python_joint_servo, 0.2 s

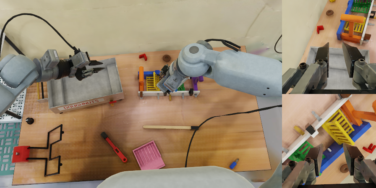R joints 28 46 -74 104 -4 -12 -59, 498 -96 137, 26 19 -95, 62 72 31, 33. L joints -17 -19 61 -100 -53 14 38, 527 155 235, 37 -71 -60, -93 -33 -17, 20. Camera 101 26 965, 38 -2 -92, -6 -100 0
right.servo_j([0.491, 0.804, -1.295, 1.810, -0.070, -0.215, -1.021])
right.gripper.move(0.033)
left.servo_j([-0.303, -0.327, 1.066, -1.749, -0.924, 0.238, 0.663])
left.gripper.move(0.020)

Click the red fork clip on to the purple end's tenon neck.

right.servo_j([0.433, 0.724, -1.247, 1.797, 0.052, -0.351, -0.910])
right.gripper.move(0.034)
left.gripper.move(0.022)
